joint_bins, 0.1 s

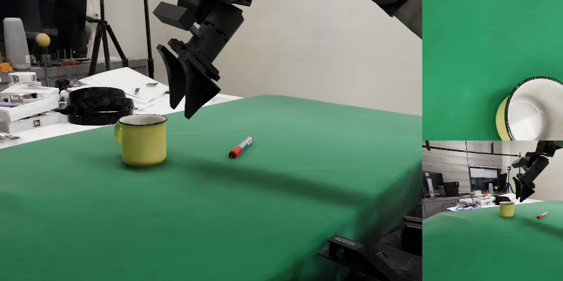R joints 6 139 130 -56 -34 -66, 543 118 118, 28 59 -76, 95 -25 17, 52. Camera 30 624 260, 63 -72 -27, -75 -66 0

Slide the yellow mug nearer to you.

131 135 137 127 129 130 178
